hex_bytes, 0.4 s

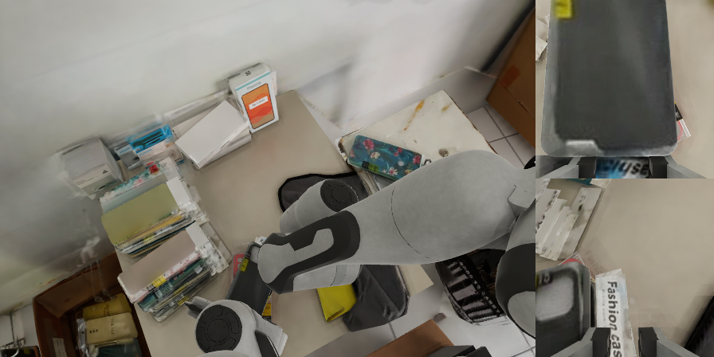R 28 913 226, -33 94 -5, 53 22 82, 19. L -57 913 53, 5 99 9, 92 -1 -39, 33. Camera 962, 0 92 39, 100 0 0

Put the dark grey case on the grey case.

7B88838737EA80E810B947757DA88B7F07D07DC954
